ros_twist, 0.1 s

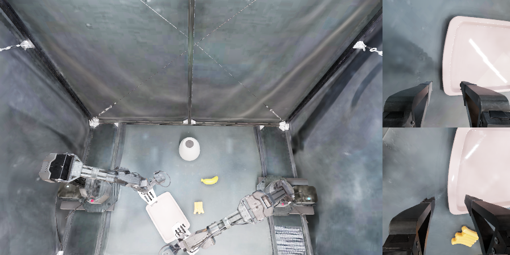R -193 17 36, 18 12 -98, 75 62 21, 40. L -38 194 55, -18 -15 -97, -74 -64 23, 41. Camera -217 0 1250, 45 -1 -89, 2 -100 2

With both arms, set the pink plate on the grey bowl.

right_twist: {linear: {x: 0.000, y: -0.001, z: 0.005}, angular: {x: 0.00, y: 0.00, z: 0.00}}
right_gripper: {position: 0.040}
left_twist: {linear: {x: 0.000, y: 0.000, z: 0.000}, angular: {x: 0.00, y: 0.00, z: 0.00}}
left_gripper: {position: 0.041}
